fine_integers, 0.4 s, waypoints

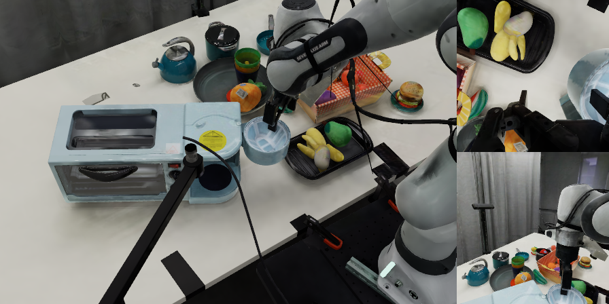R 435 75 172, -1 3 -100, -41 91 3, 88. Camera -257 637 1125, 54 -32 -78, -50 -86 0
43461,7518,17239,6643,-30636,-437,8808

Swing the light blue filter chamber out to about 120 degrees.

43264,7096,24995,7436,-30473,-52,8805
